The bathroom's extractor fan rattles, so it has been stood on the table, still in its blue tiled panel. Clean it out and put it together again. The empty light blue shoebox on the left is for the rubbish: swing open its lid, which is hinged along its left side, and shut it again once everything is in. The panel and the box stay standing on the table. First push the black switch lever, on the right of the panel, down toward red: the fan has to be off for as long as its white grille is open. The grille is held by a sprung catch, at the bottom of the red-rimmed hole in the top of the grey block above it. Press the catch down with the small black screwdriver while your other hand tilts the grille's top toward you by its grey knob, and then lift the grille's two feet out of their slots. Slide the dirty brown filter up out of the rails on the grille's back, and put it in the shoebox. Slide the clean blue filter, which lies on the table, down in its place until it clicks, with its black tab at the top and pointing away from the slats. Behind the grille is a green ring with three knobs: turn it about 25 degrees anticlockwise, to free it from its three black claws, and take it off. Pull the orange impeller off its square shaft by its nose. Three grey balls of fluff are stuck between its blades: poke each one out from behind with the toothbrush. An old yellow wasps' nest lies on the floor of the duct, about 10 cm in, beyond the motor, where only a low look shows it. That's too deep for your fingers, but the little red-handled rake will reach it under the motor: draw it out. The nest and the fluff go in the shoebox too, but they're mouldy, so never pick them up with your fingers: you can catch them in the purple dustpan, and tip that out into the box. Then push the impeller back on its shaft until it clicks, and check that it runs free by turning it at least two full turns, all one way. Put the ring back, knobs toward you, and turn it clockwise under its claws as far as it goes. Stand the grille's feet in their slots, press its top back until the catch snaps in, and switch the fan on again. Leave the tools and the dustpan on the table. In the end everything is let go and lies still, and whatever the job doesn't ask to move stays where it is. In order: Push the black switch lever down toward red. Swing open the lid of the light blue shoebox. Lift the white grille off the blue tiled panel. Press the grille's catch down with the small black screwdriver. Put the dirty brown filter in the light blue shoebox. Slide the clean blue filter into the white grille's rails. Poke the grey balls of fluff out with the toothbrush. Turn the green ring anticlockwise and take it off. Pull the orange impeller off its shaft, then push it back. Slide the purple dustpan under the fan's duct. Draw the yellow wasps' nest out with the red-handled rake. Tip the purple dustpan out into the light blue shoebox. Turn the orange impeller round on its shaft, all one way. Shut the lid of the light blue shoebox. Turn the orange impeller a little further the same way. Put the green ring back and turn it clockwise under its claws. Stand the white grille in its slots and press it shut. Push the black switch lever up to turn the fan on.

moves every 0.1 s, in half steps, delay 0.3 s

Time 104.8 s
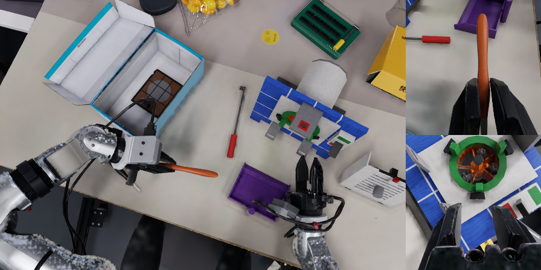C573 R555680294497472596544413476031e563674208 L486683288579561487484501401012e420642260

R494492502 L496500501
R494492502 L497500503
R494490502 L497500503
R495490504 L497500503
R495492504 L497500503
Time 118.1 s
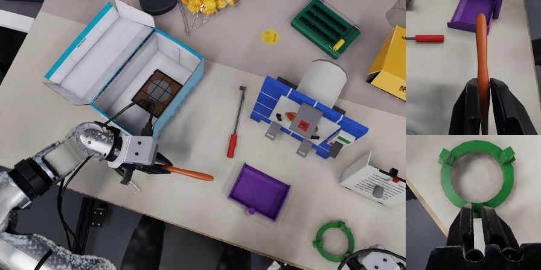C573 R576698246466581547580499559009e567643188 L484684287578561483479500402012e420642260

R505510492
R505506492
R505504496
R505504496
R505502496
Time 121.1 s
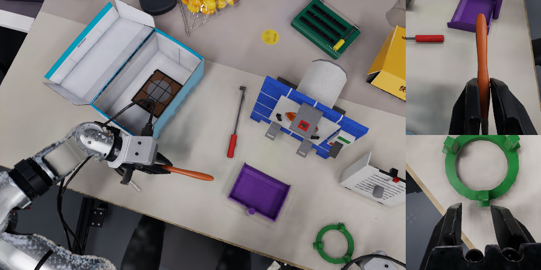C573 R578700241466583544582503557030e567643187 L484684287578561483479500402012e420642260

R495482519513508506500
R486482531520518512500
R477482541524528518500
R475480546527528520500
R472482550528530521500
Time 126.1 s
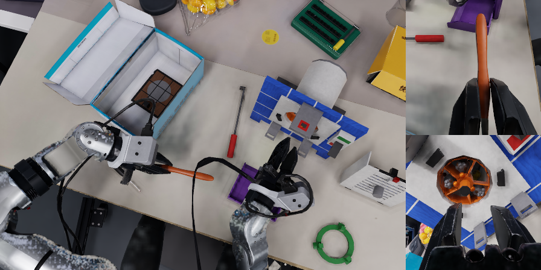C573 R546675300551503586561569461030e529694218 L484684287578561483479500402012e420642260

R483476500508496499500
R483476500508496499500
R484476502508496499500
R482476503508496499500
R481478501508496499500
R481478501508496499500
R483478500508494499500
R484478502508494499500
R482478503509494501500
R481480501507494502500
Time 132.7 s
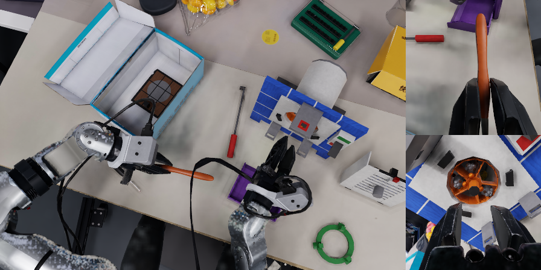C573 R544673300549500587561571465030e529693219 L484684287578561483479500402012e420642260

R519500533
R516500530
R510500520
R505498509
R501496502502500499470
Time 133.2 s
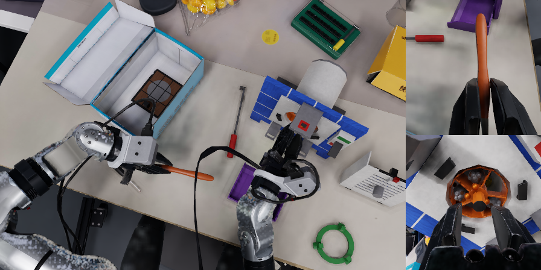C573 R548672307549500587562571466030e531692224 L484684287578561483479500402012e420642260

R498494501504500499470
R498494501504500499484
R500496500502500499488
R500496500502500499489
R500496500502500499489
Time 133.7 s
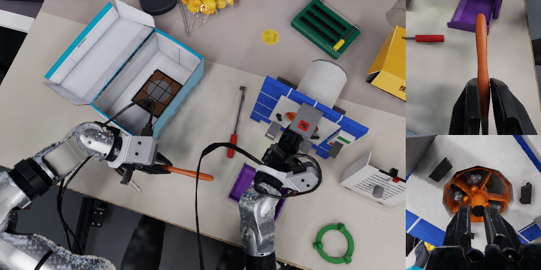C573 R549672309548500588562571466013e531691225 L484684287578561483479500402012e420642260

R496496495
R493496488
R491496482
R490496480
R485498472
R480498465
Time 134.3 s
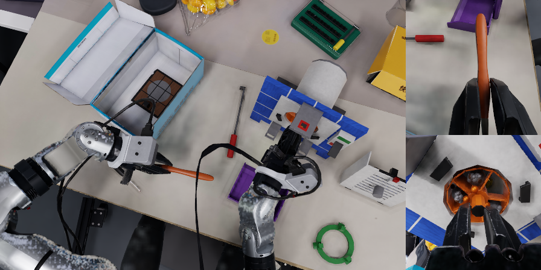C573 R549672308548499588562571467013e531691224 L484684287578561483479500402012e420642260

R473496453
R468496446
R475490463
R483486485
R481484496498496484490
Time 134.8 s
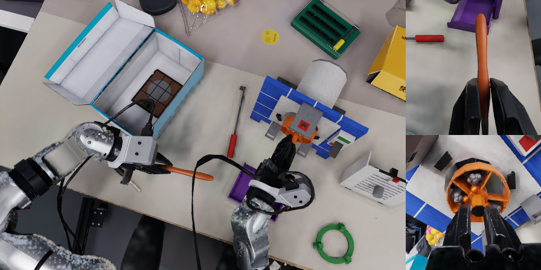C573 R545674300549500587561571465013e529693219 L484684287578561483479500402012e420642260

R474482495495496470490
R464478495495494459490
R459478494498492456490
R457482493500492455490
R455484490502492454490
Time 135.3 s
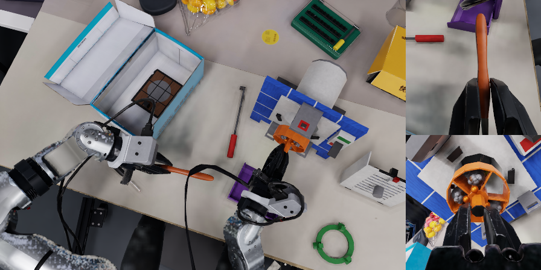C573 R541672297547497588569563465013e530694215 L484684287578561483479500402012e420642260

R456486487506490455490
R457490484509488456490
R460492481509486458490
R462492480512486459490
R463492478513482461490
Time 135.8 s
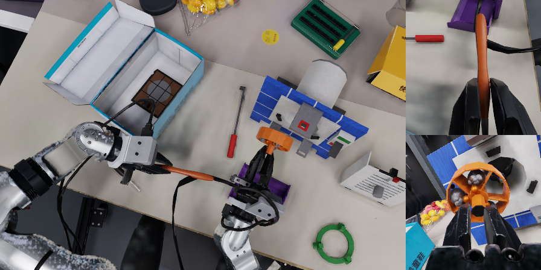C573 R532669295538483591588537470013e534693213 L484684287578561483479500402012e420642260

R465492477515480462490
R470494473514476464490
R475494473515474466490
R478496472514472469490
R480496471513470472490e534482476
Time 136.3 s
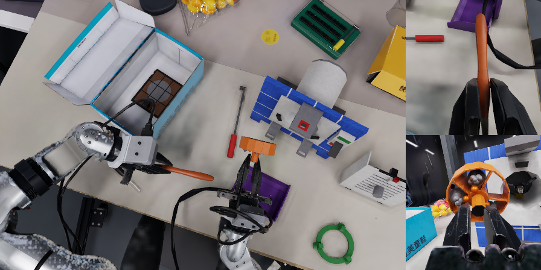C573 R525669291519468593598510484013e540692208 L484684287578561483479500402012e420642260

R487498471511468474490
R494498472511468474490
R499500475510466477490
R502502478507464480490
R507502480504464481490
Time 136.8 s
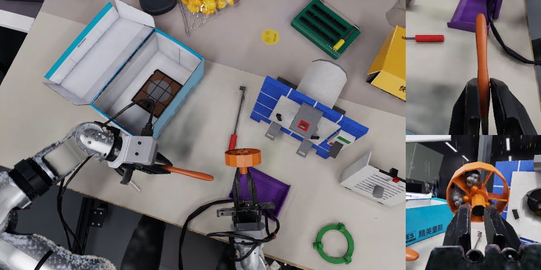C573 R520669285488460591599487507013e549687204 L484684287578561483479500402012e420642260

R512504482500464483490
R513508484497462486490
R515512488493462488490
R518514491489464489490
R520516492485466489490
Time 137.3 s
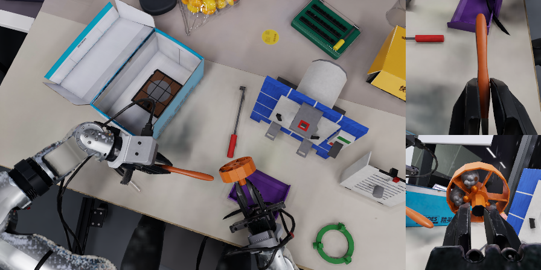C573 R519672281455464582589469535013e558680203 L484684287578561483479500402012e420642260

R521516494481468490490
R521518498479470489490
R519518499475472490490 L510478509502510506490
R519518499472474489490 L519458521505520513490
R516510502480486493490 L514466520505514513490
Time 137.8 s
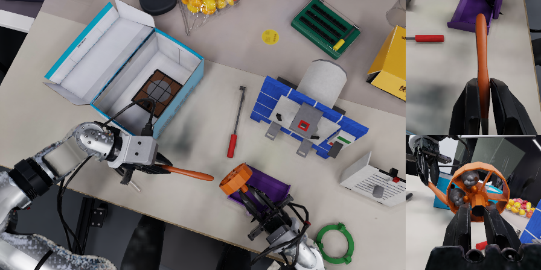C573 R520676278429478567570467563013e564673207 L484684287578561483479500402012e420642261

R514504503484492493490 L509488529501512514490
R511500502486494492490 L510498532501512513490
R511498500486492492490 L520496540504516511490
R509496501489492494490 L509504535503510514490
R508494503494496496490 L505504524502506510490
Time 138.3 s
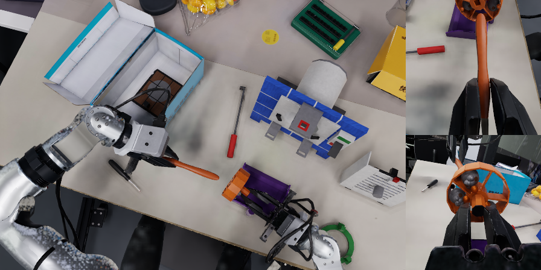C573 R521681276418494556556474579013e567668210 L489677290572565475466501406012e424645266

R509490507 L507504512500502506490
R509488507 L511504502500502504490
R512488508 L518500497
R512488508 L518500497501504502490
R512488508504504500490 L518500497
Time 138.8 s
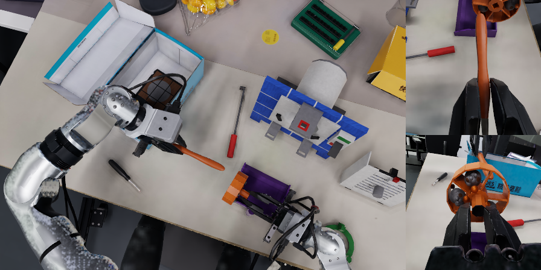C573 R521682275414502551550478584013e568665210 L491677296566570471460500408012e431648273

R512488508504506500490 L518500497e512486508
R512488508504506500490 L513498499503502503490e507482506
R510488509504504500490 L509498496
R509488507 L506502498
R509488507 L506498498
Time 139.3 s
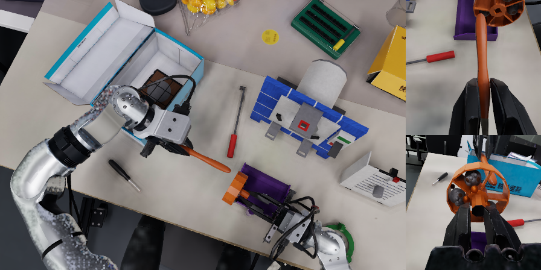C573 R521682275414502551550479584013e568665210 L495677295564571470458500409012e433648275

R512488508 L506496500
R512488508504504500490 L504496500
R512488508504504500490 L504496500
R510488509504506500490 L504496500
R510488509503506501490 L506496498
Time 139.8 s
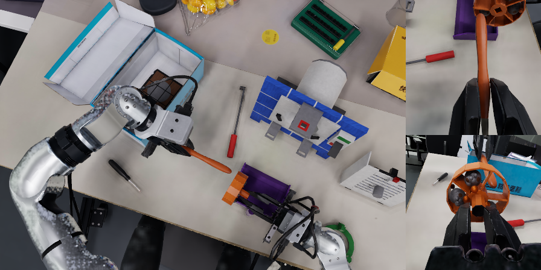C573 R521682275414502551550479584013e568665210 L495678295563571470458499409012e434646275

R510488509504504500490 L506496498
R511490506 L506496498
R512490508 L504496500
R512488508503504501490 L504496500
R510488509504506500490 L504496500
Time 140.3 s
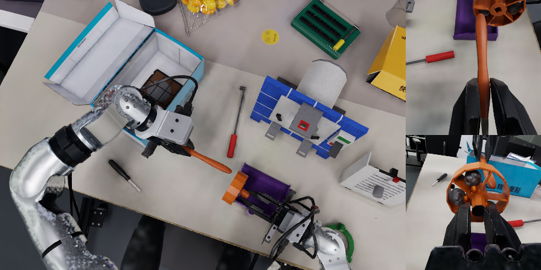C573 R521682275414501551550478584013e568665210 L495678295563571470458499409012e434646275

R510488509504506500490 L504496499
R510488509504504500490 L504496499
R509490507 L504496499
R511490506 L504496500
R512488508 L504496500
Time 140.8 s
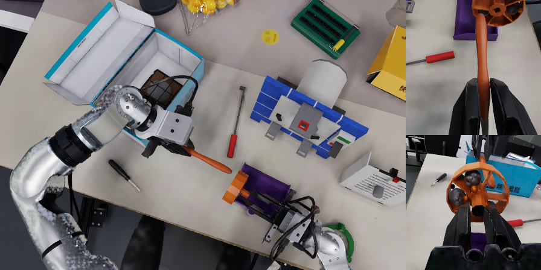C573 R521682276414501552550479584013e568665210 L495678295563571470458499409012e434646275

R512488508504504500490 L502496499
R510488509504506500490 L502496499
R512488508504506500490 L502496499
R510488509504504500490 L503496501
R509488507 L503496501
R509488507 L503496501
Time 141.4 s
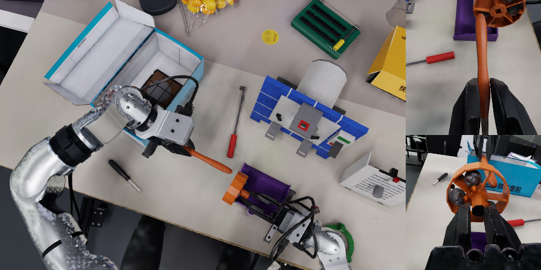C573 R521682275414501551550479584013e568665210 L495678295563571470458499409012e434646275

R512488508 L502498499
R512488508 L502498499
R512488508504504500490
R512488508504506500490
R512488508504506500490
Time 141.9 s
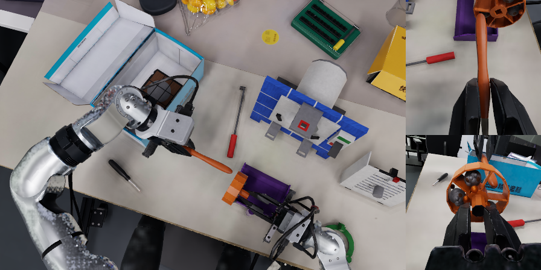C573 R521682275414501551550479584013e568665210 L495678295563571470458500409012e434646275

R510488509504506500490
R509488507
R509488507
R511488506
R511490506
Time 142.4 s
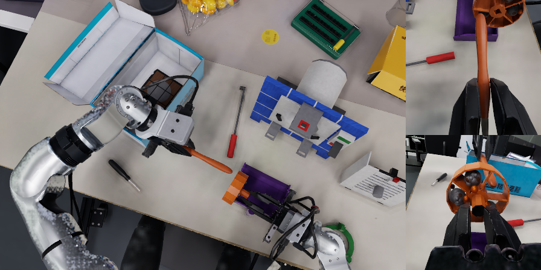C573 R521682275414501552550479584013e568665210 L495678295563571470458500409012e434646275

R511490506
R511490506
R511490506
R511490506
R511490506
R511490506
R509490507
R507494506
R503496503
R503496503
R503496503
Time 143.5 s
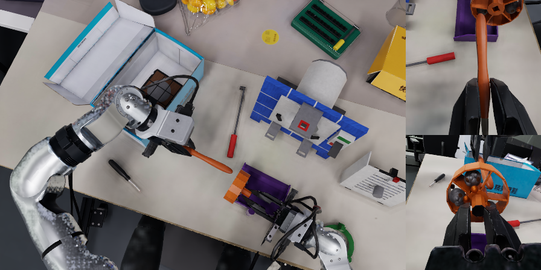C573 R522681276415501553551477583013e568665210 L495678295564571470458500409012e434646275

R503496503
R503496503
R503498503
R503498501
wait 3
L504504499
L505510496
L506512498
L509514495
L512512493
L510510492
L510510492
L512508491
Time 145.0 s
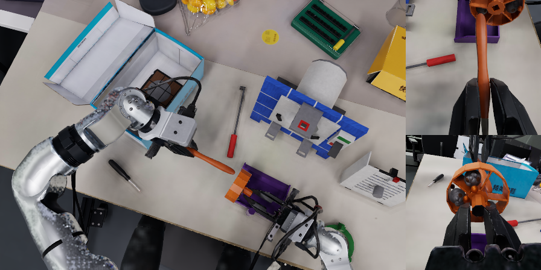C573 R523680276415500553552477582013e568665210 L497679294564571470458500409012e434647275

L512506491
L512506493
L512504493
L514504492
L515504488
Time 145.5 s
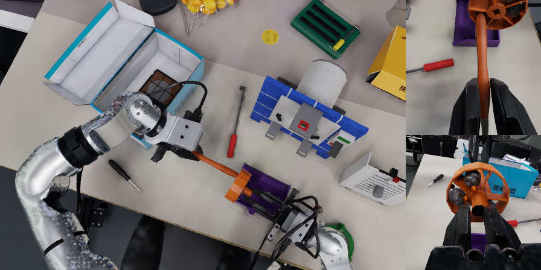C573 R523681276415500553552477582013e568665210 L499680293564571470458500409012e435648276

L516504487
L514504486
R498496501 L515504483
R496496501 L515504483497506499490
R496494500 L509502486497508499490
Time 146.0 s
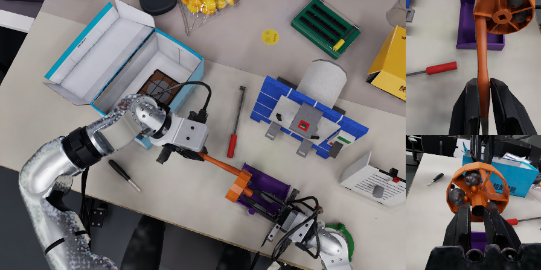C573 R523681276416501554552478582013e568665210 L502681293564572473460501408012e436648277

R496494500 L500502489497508499490
R494494500 L495502491497506499490
L485500506
L484498508
L484498508
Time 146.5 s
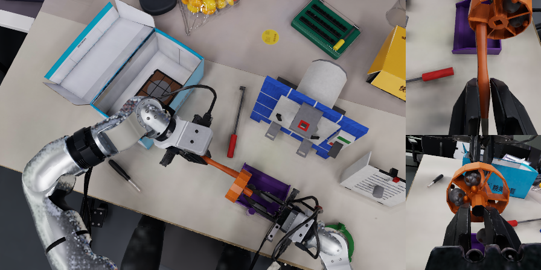C573 R523680276415500553552477582013e568665210 L503681291564571470457500410012e437648277

L484498508
L482498509
L485496510e492488497
L485496510e494486496
L484498508
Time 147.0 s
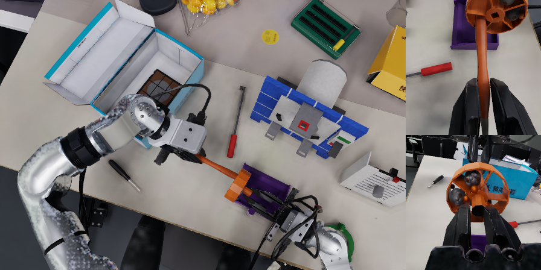C573 R522680276415500553552477582013e568665210 L500681292563571469457500410012e436648276

L485502506
L485498506
L483498507
L483498507
R502500499509500495490 L485496506
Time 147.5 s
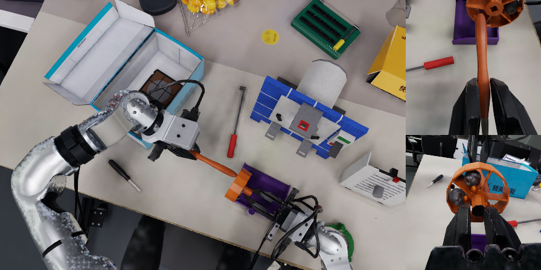C573 R523680276415500553552477582013e568665210 L498680294564571470457501410012e434646275

R503500501518500486490 L486492503
R503496503525500486490 L488490502
R503498503530500482490 L491492505
R504498505533500481490 L497494510
R505498502534500478490 L503498514
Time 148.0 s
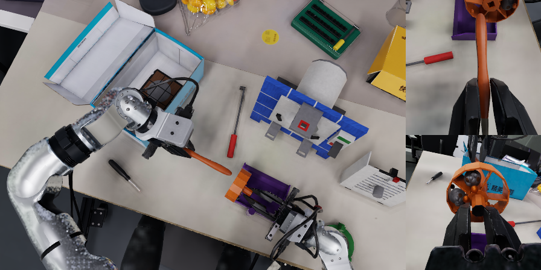C573 R523681277415501553550470581013e568665211 L495679294563571470457500410012e433645275

R505498502533500481490 L508504514
R505498502528502483490 L507508512
R503498503526502484490 L506508510e508494505
R503498501526502484490 L506510510e508494505
R503500501525500486490 L506510510
